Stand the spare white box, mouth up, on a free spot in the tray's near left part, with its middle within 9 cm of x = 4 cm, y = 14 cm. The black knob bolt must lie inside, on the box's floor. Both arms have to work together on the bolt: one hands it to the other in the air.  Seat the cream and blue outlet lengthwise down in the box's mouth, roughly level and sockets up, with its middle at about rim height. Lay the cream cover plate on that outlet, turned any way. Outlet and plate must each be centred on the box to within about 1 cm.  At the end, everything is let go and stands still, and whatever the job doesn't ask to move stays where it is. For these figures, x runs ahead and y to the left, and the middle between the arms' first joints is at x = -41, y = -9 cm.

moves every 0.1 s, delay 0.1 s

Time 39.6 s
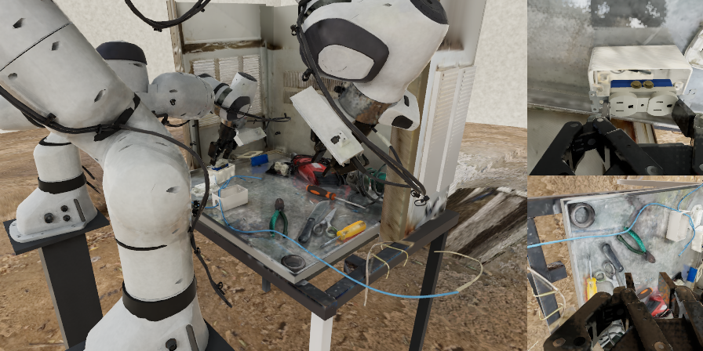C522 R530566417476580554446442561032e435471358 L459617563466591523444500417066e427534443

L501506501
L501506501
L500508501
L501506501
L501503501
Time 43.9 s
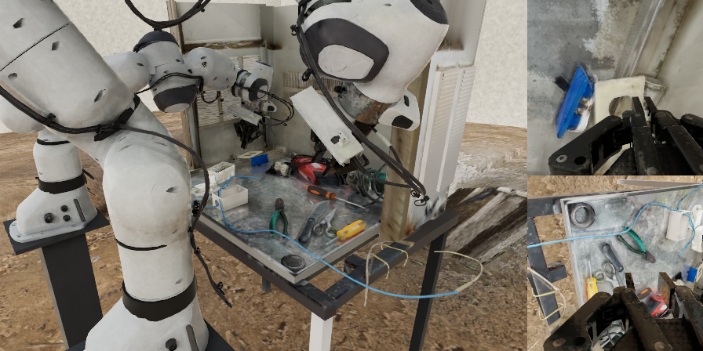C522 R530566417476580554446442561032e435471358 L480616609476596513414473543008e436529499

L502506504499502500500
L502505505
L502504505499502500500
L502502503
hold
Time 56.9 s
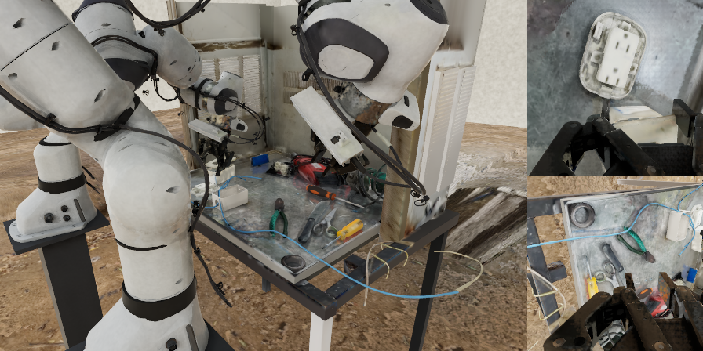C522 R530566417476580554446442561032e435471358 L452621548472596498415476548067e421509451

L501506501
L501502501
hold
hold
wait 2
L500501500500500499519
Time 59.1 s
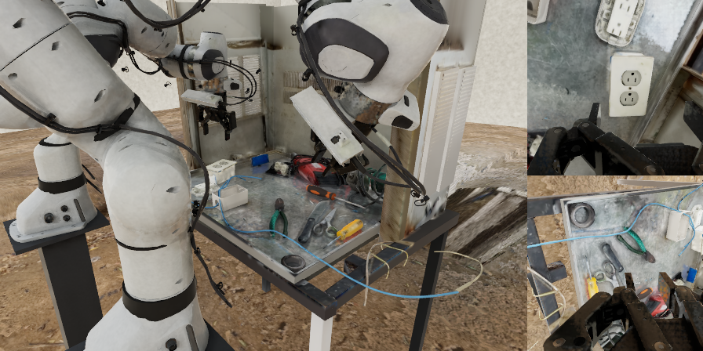C522 R530566417476580554446442561032e435471358 L459592554496599512412491547086e408499443

hold
hold
hold
hold
hold
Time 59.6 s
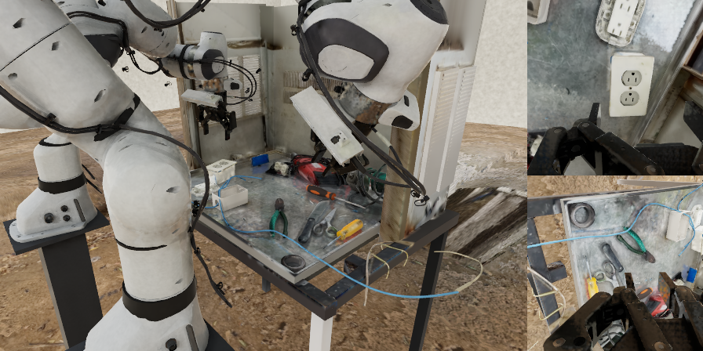C522 R530566417476580554446442561032e435471358 L459592554497599511412492547086e408499443

hold
hold
hold
hold
hold
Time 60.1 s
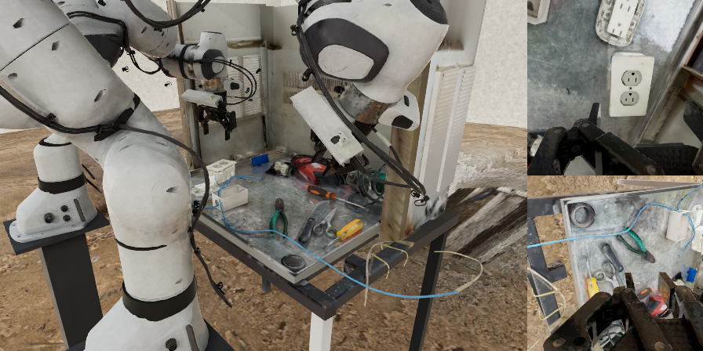C522 R530566417476580554446442561032e435471358 L459592554497599511412492547086e408499443

hold
hold
hold
hold
hold
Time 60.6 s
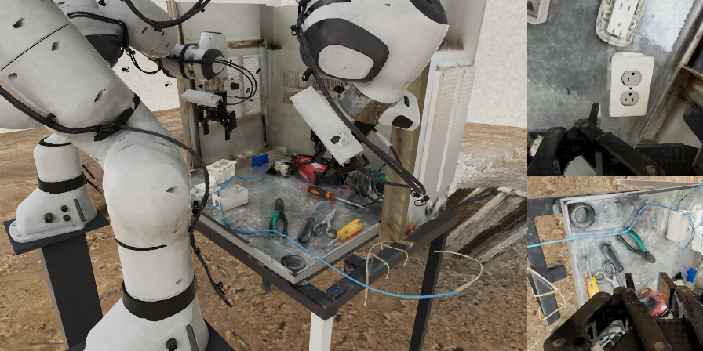C522 R530566417476580554446442561032e435471358 L459592554497599511412492547086e408499443

done
